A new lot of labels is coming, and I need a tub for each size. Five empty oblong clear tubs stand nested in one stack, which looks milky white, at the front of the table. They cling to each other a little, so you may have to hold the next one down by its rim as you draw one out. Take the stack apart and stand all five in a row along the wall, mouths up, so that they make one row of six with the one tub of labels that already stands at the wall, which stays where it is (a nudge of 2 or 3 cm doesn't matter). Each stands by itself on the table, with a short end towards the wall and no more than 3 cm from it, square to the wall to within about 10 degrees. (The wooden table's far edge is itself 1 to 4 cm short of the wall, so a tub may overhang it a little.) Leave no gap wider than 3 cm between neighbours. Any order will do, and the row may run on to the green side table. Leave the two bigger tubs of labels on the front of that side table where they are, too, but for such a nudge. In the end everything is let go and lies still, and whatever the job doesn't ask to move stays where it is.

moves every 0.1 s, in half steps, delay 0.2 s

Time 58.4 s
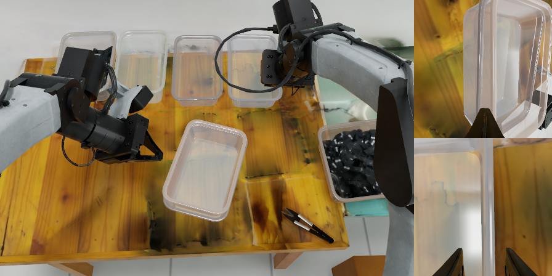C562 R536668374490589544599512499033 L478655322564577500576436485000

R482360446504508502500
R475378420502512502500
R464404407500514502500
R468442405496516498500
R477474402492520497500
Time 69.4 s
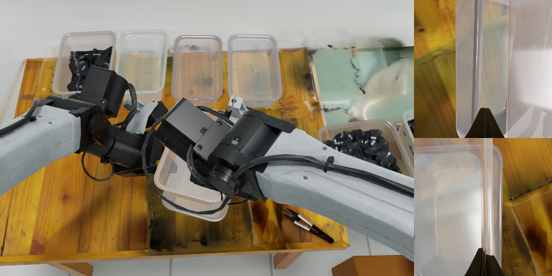C562 R507649313499592539595512473002 L484663319564576500576436486000

R520502522 L481486508
R543504544502498500499 L459472512
R541504542 L461470512
R539494546504490504499 L461464508
R532482551507484507499 L468462497
R539478562507482509499 L464454498500506498500
R528478551507486509499 L472460497500504496500
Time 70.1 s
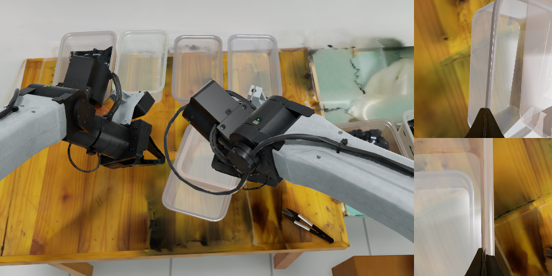C562 R518652320504593537596508471002 L477659322563577501577437487000

R525476550507482507499 L475456495500506496500
R525474550509480507499 L479452492500506496500
R537470560509480507499 L474442497499506494500
R526470554511484509499 L481452494499504494500
R522464556511480509499 L483452490499506494540
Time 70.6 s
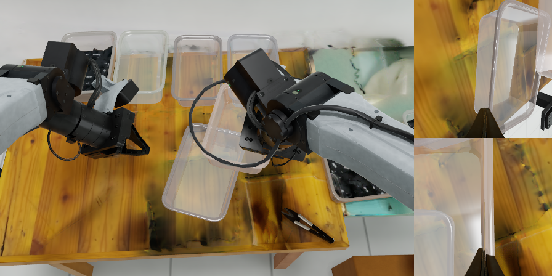C562 R530652330502593537597507475002 L471652325562578502578438487000

R521460562513478509499 L484452486497506494540
R530454575513478511499 L481442492497506494540
R519456568515482510499 L485452494499504492521
R518458571513480509499 L495470487497504492514
R520466570511478507499 L502488480493504493500
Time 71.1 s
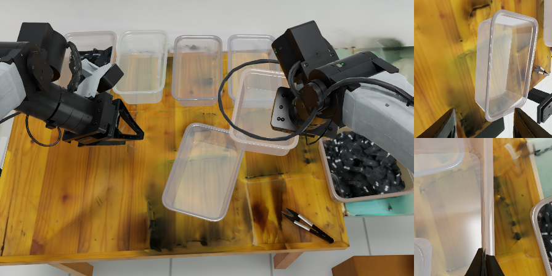C562 R541648339500592539598509480002 L466643327562578503578439486056

R531466579511478507499 L506490483495504492500
R525472564509482505499 L507490487497504492500
R523474562509482505499 L507490491499502492500
R523472566507480505499 L507490491499502492500
R534470575507480505499 L507490493499502492500
